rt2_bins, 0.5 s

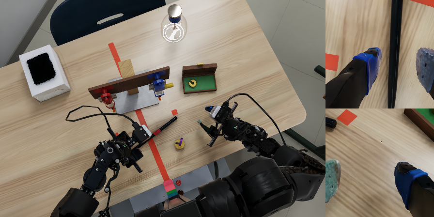R 236 -196 48, 71 46 -54, 55 -83 2, 42. L 225 54 55, 9 -33 -94, -97 -26 0, 29. Camera 76 21 1105, 21 -9 -97, -39 -92 0

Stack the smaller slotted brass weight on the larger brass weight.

0 164 111 128 128 129 113 141 128 128 128 128 128 128 171
